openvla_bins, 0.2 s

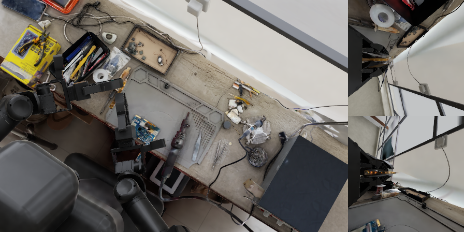R -172 -60 1273, -15 -99 6, 9 4 100, 11. L -177 -106 1270, 96 -22 17, 20 14 -97, 29. Camera 1363, 0 -14 -99

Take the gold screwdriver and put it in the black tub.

128 128 128 128 128 128 17 133 127 129 128 128 128 80
